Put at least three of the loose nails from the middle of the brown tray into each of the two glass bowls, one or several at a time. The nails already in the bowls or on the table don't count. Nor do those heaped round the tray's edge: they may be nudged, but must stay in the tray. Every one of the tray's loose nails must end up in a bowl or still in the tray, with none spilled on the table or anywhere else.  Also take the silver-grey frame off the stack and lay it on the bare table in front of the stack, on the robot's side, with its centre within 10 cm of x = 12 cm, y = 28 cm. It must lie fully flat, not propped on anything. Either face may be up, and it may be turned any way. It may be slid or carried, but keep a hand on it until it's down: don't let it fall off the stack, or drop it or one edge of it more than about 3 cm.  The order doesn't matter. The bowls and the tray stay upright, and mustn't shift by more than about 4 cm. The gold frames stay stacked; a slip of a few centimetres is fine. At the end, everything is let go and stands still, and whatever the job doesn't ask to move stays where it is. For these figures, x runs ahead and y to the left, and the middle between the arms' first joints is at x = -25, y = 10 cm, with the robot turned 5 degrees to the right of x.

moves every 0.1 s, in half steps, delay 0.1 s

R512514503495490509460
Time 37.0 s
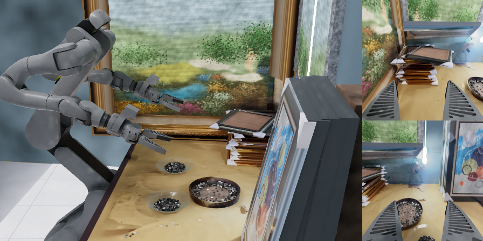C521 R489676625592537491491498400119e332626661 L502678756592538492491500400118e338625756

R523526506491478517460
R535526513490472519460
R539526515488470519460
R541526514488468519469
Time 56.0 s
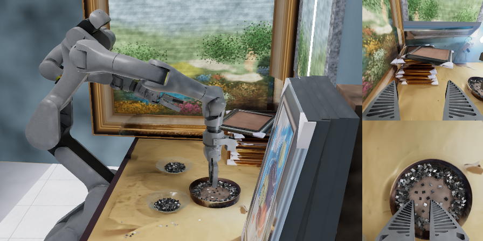C521 R535732652500600500518500402037e476613614 L502678756592538492491500400118e338625756

R497514494
R497512494
R497512494
R497514494
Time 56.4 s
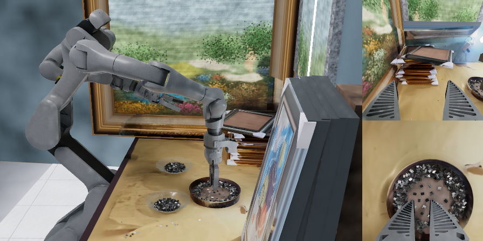C521 R536734652500600500518500402037e476615616 L502678756592538492491500400118e338625756

R496512496
R494506499
R494504499
R494504499
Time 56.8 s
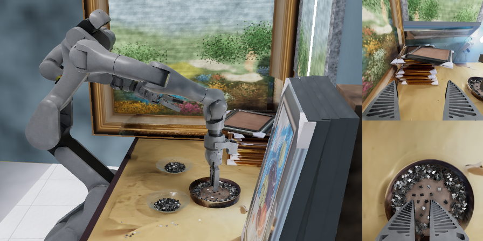C521 R536735651500600500518500402037e476615616 L502678756592538492491500400118e338625756

R494504499
R494504499
R496502498
hold
hold
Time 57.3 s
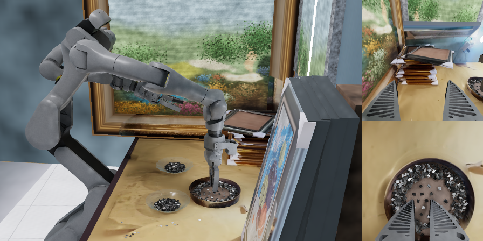C521 R535736651500600500518500402037e476616617 L502678756592538492491500400118e338625756

hold
R500504498
R502510496500498502500
R500512498
R498512502
R500508502
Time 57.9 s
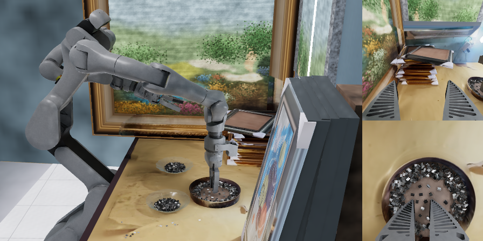C521 R535738651499600500519500402037e476617618 L502678756592538492491500400118e338625756

R502506502
R500508500
R498510500
R500508500
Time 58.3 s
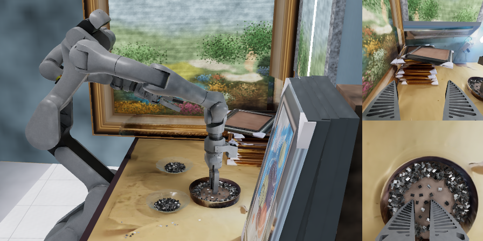C521 R535739651499600500519500402037e476618619 L502678756592538492491500400118e338625756

R502504502
R504504502
R504502502
R504502502
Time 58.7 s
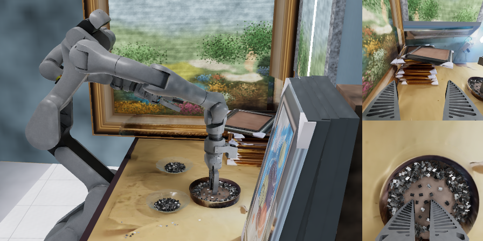C521 R535740650498600500519500402037e476618619 L502678756592538492491500400118e338625756

R504502502
R504502502
R504502502
R504502502
R504502502
R504502502
R504502502
R504502502
R504502502
R504500502
R504496502
R504498502
hold
R504500502
R504502502
R502502502500500498495
R502502502500500498495
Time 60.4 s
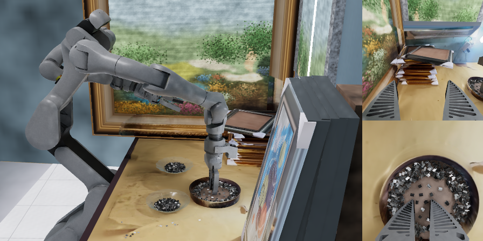C521 R535740651498600500520500402037e476618619 L502678756592538492491500400118e338625756

R504502500500500498495
R508498499500502498495
R508498499500502498495
R508498497500502498495
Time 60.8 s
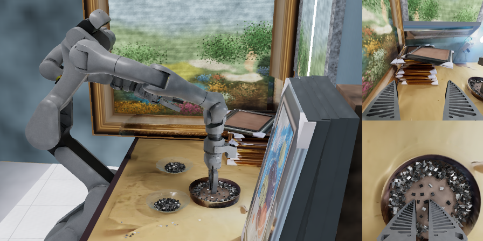C521 R534740651498600500520500402029e476618619 L502678756592538492491500400118e338625756

R506498499500500498495
R504498500500500498495
R506498501500500500495
R506498499500502500495
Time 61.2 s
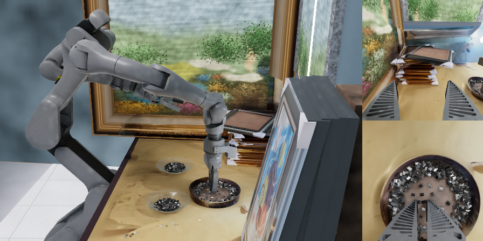C521 R535740651499600500520500402021e476618618 L502678756592538492491500400118e338625756

R502498502500500500495
R500500502500500500495
R504498502500500498495
R504498500500502498495
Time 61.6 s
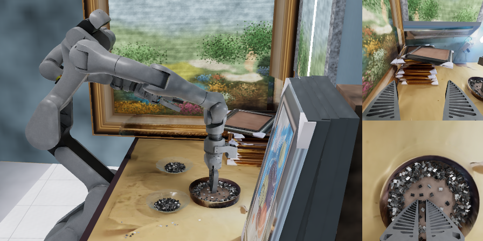C521 R535740651499600499520500402014e476618619 L502678756592538492491500400118e338625756

R502498502500502500495
R502498502500500500495
R498496504502498500508
R498494502
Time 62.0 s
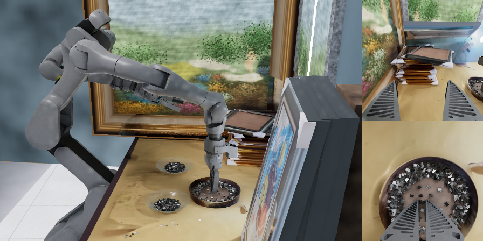C521 R535740651499600499519500402013e476618619 L502678756592538492491500400118e338625756

R504484498
R504476500
R504464498
R504456496
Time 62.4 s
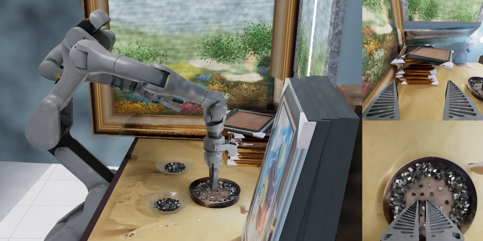C521 R535737651499600500520500402013e476616617 L502678756592538492491500400118e338625756

R504452496
R504454498
R504472498
R504488498
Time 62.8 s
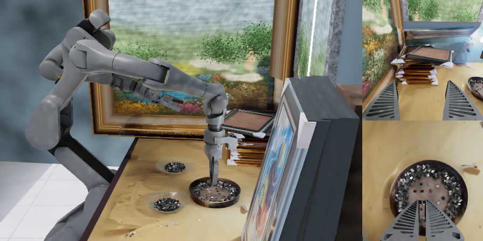C521 R535729651499600500520500402013e476612614 L502678756592538492491500400118e338625756

R500496498
hold
hold
hold
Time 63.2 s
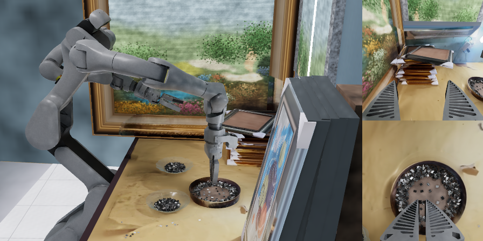C521 R535728651499600500520500402013e476611614 L502678756592538492491500400118e338625756

hold
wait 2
R487498491
R476496484
R461496471
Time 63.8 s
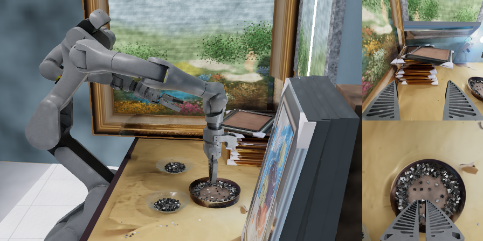C521 R533727650499600500520500402013e475610611 L502678756592538492491500400118e338625756

R448496460
R440498453
R440498453
R457498464
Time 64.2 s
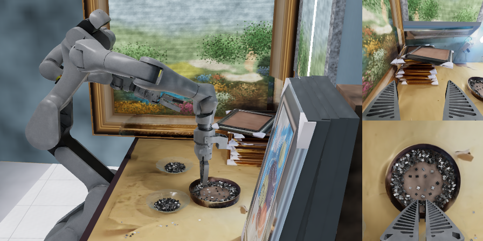C521 R523726644499600500521501402013e468608600 L502678756592538492491500400118e338625756

R457500464
R448502458
R457502464
R457502464498504500500
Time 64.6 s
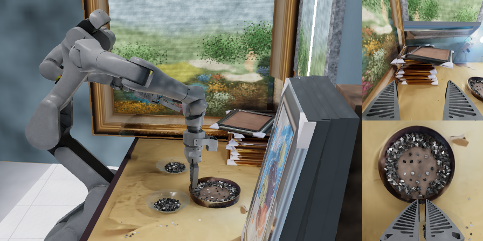C521 R513726637499600500520501402013e460606590 L502678756592538492491500400118e338625756

R448502458
R457502466
R457506466
R448512460
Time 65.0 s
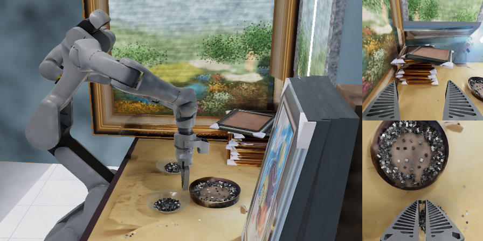C521 R504726631499600500519500402013e452605584 L502678756592538492491500400118e338625756

R461510469
R468512477
R468516475
R470514483
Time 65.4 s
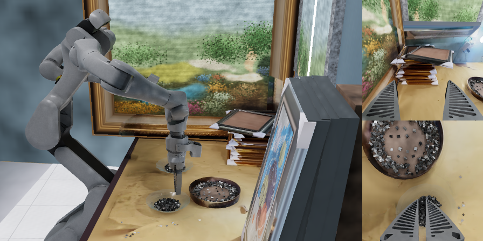C521 R496728625499600499519499402013e445606579 L502678756592538492491500400118e338625756

R473516488
R475518488
R473518488
R479516490
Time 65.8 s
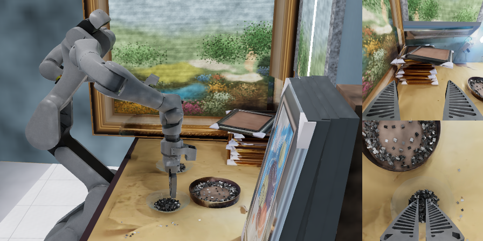C521 R492730622499600499519499402013e440606577 L502678756592538492491500400118e338625756

R483512493
R486512495
R486512495
R486512495e496492496
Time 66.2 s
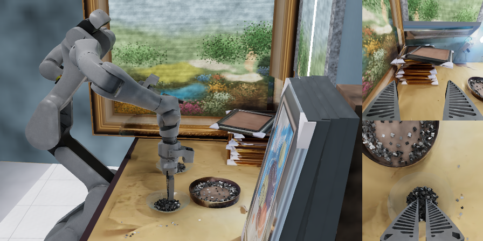C521 R490731621499600499519499402013e438607576 L502678756592538492491500400118e338625756

R486512495e496490496
R500504498
R500504500
R498506498
